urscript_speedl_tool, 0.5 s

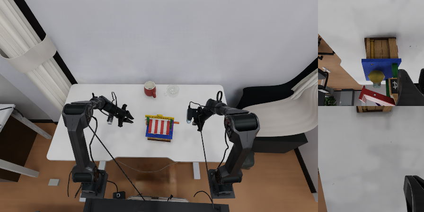R 203 928 447, -25 97 4, 12 -1 99, 0. L -178 952 483, 62 79 -6, 9 0 100, 16. Camera 1090, -1 85 52, 100 1 0

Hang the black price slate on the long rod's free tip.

speedl(in_tool([-0.002, -0.001, 0.000, 0.00, 0.00, 0.00]), a=5) # right
rq_move(255) # right
speedl(in_tool([0.001, 0.001, -0.002, 0.00, 0.00, 0.00]), a=5) # left
rq_move(215) # left
